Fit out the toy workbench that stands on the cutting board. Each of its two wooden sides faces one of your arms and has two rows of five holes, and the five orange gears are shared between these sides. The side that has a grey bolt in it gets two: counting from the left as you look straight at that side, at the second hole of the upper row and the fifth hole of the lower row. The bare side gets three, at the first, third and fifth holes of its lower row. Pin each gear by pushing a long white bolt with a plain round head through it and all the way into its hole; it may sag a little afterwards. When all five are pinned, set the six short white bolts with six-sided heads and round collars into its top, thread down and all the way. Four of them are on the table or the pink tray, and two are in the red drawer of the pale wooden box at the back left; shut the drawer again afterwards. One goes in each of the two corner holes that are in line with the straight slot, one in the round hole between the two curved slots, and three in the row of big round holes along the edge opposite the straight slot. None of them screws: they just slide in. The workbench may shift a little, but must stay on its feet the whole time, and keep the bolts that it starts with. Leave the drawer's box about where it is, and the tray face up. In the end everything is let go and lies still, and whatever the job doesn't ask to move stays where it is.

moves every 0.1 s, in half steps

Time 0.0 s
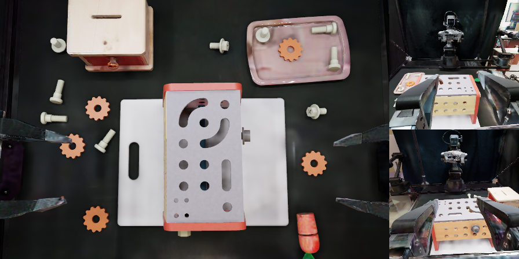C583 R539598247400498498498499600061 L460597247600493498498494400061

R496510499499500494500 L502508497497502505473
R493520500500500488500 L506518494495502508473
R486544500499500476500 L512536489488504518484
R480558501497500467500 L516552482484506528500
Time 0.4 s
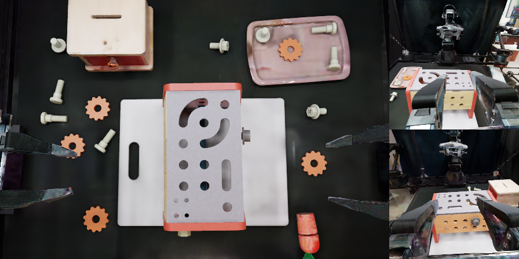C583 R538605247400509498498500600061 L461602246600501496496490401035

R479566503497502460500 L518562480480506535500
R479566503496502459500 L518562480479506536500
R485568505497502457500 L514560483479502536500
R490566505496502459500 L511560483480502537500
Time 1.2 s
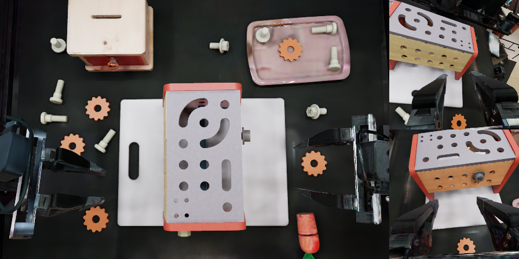C583 R537634248420560499503505600061 L462627240589545491508465407035

R513556506497504457500 L495554497486488536500
R516554505496504459500 L493554500490486537500
R520548506497504460500 L490550505493484536500
R523546505497506460500 L486548507494484534500
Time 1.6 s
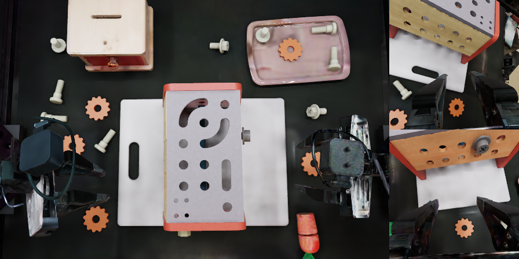C583 R542646249440580499507506600061 L459639240575566495527462411035

R528544504497506460500 L483546511495480533500
R530540505497506460500 L482544512497478534500
R532534506497506460500 L480540516501478532500
R534532506498506458500 L480538520501476532500
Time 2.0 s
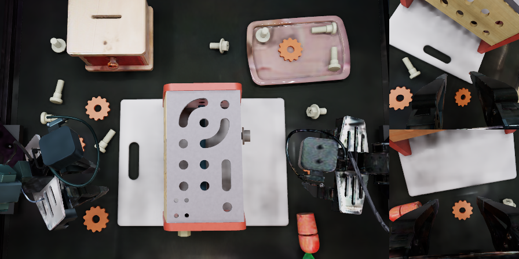C583 R550656249464593499512505599061 L454649243559581503547469417035

R536526507498506458500 L478534524503472528500
R537524505497506460500 L478532524506470528500
R534522506498506463500 L476526525509472527500
R533524505498506466500 L476524530511470526500
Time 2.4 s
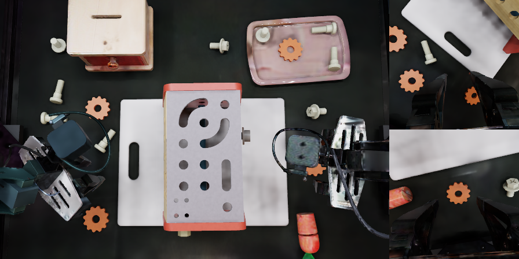C583 R559663250490600499516503599061 L449656247541590515566482427035

R519530503500506478500 L478518531512470522500
R505534503499504490500 L483512527512474518500
R498532503501502496500 L488506523511480512500
R501526503 L494506520510484507500
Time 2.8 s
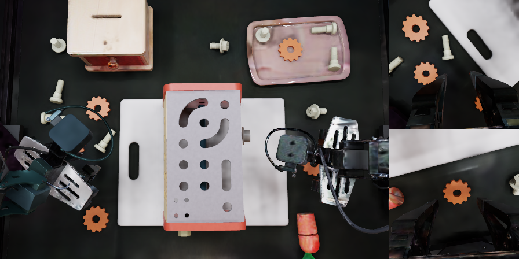C583 R560668250498600498519502598061 L445659251527593525577494437035

R502518501 L499510516508488505500
R502512501 L503508514508492503500
R500510500 L503506514506492502500
R502506501 L503502509504494501500
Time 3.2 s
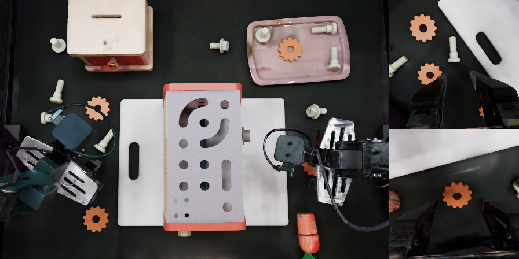C583 R561671250499600498519502598061 L444662253522593530581500441035

L505504508
L507504507
L507508507
L505504508
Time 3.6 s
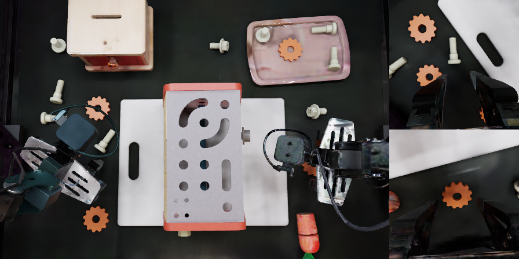C583 R561672250499600498519502598061 L445664253522593531581501442035

L503500507
L500498507
L500498507
L500498507
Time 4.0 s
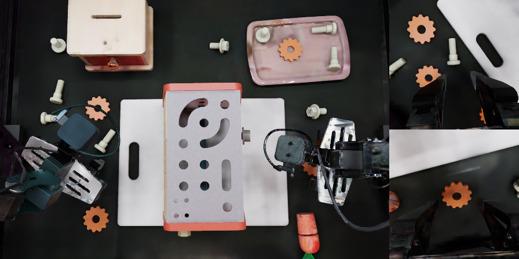C583 R561671250499600499519502598061 L445664254522593531581500442035

L498498506
L499498504
hold
hold
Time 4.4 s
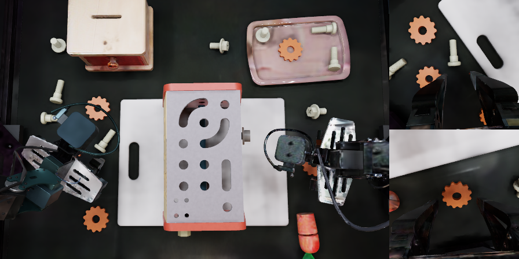C583 R561671250499600499519502598061 L445664254522592531582500442035

R500504500 L499502504
R500508500 L500506507500498500500
R500514500 L501514510
R503520499 L501522510
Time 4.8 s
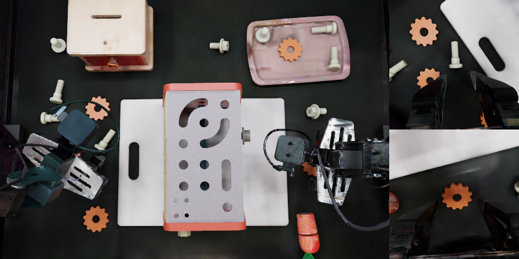C583 R561673250498600499519502598061 L445665255522592532582500443035

R500520500 L501526510
R501516498 L503526507
R502512501 L502520504
R503510499 L501520503
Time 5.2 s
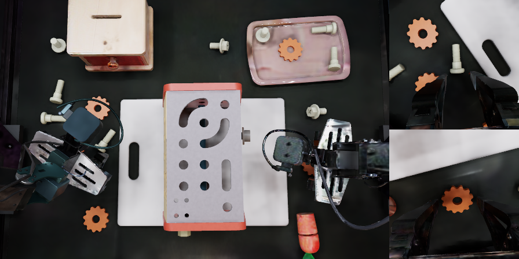C583 R560675250498600499519502598061 L446669257522592532582500443035

R503508499 L501518503
R500506500 L501518503
R502506501 L501516503
R503504499 L501514503
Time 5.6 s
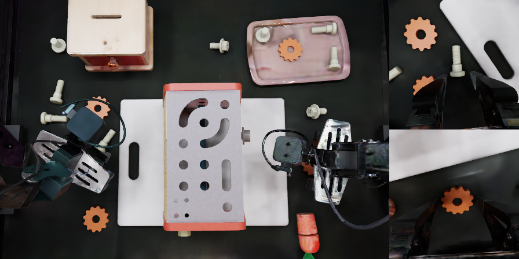C583 R560675250498600499519502598061 L446671257522592532582500443035

L499510502
L497506501
R500502500500500500460 L497504501
R500502500500500500460 L498504499
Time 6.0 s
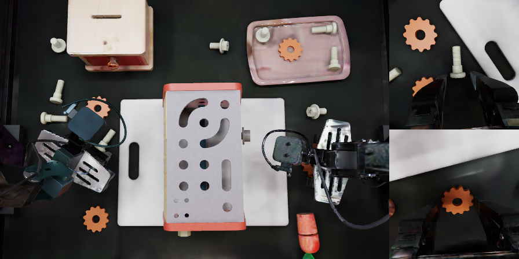C583 R561675250498600499519502598049 L447672258522592532582500443035

R500502500500500500460
R500502500500500500460
R500502500500500500460
L498502499500498500465
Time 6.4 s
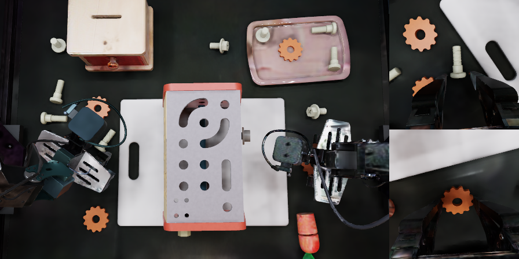C583 R561676250498600499519502598049 L446672258522592532582500443035

L498500499500498500465
L498500499500500500478
L498500499500500500478
L500500500500500500478
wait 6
R500490500 L498490499
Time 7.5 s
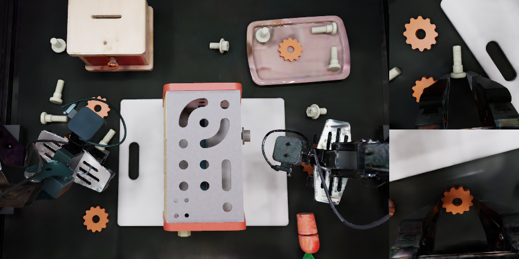C583 R561676250498600499519502598049 L446672258521592532583500444023

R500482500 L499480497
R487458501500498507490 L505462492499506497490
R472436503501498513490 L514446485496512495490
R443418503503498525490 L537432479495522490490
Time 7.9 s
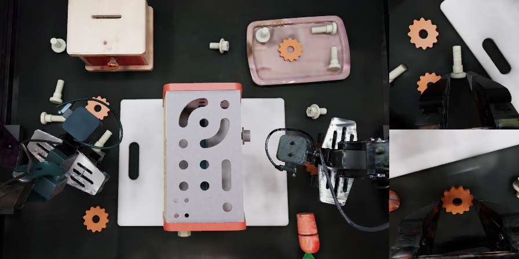C583 R560670250496600499519502598049 L446666256523593530580500440023

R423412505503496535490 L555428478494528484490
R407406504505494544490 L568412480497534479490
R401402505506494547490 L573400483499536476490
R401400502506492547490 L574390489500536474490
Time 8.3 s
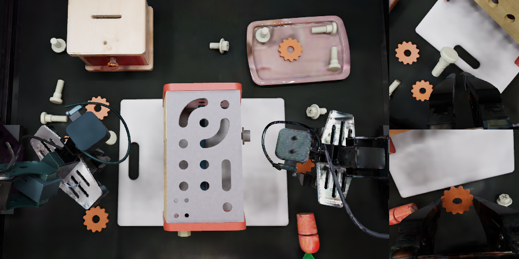C583 R546656252474597501517503598049 L455653253538590522564492423003

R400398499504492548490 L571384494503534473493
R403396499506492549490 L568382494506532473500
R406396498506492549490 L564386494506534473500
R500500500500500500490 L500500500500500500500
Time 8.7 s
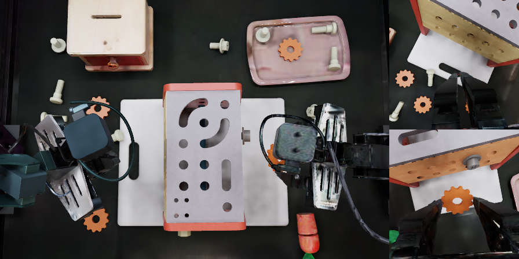C583 R533643253453588503514504599049 L464638252551584516547488412000

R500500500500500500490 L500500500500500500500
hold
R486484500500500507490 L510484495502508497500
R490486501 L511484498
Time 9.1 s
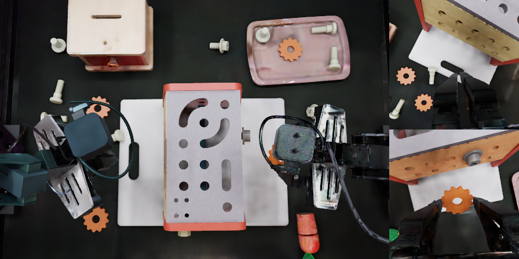C583 R535645253455589503514504599049 L462640252549586516547489412000

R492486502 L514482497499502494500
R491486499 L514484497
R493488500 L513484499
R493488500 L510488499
